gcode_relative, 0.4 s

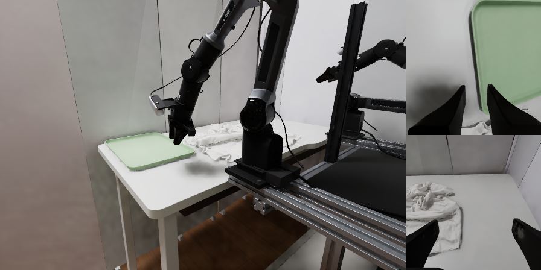R 109 -316 282, 87 -4 -49, -4 -100 1, 100. L 248 400 98, 36 12 -93, 93 -12 35, 27. Camera -294 701 279, 76 -59 -27, -61 -79 0

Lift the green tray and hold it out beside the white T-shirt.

T2 G91 G1 X5.5 Y4.4 Z-5.9 A-1.3 B0.7 C2.5 S26.2
